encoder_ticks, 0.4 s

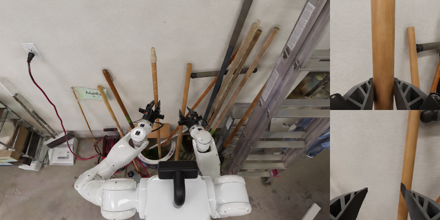R joints -95 -84 81 -109 8 27 6, 529 -92 886, 92 32 -21, 31 -95 -8, 50. L joints 73 -48 -48 -113 -47 7 23, 538 72 976, 92 -38 -5, -38 -92 3, 20. Camera -116 41 1937, 53 -1 -85, -2 -100 0
966,1096,2974,809,2139,2350,2117,50,2873,1506,1500,763,1518,2130,2314,20

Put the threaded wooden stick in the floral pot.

974,1011,2973,1008,2071,2222,2027,50,2927,1434,1561,876,1621,2023,2364,0
